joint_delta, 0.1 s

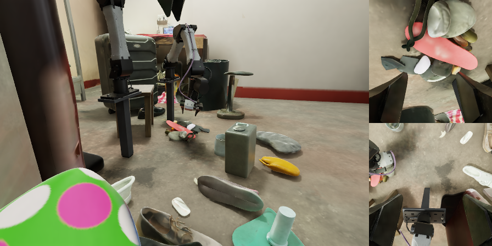R joints -10 84 109 -87 -5 -9, 270 -317 609, 47 1 -88, 1 -100 -1, 87. L joints -49 143 84 -36 8 26, 230 5 162, -16 -4 -99, -95 -27 17, 69. Camera 545 -1024 490, -30 89 -34, 95 32 0

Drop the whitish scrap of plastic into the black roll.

L488534514504516514499
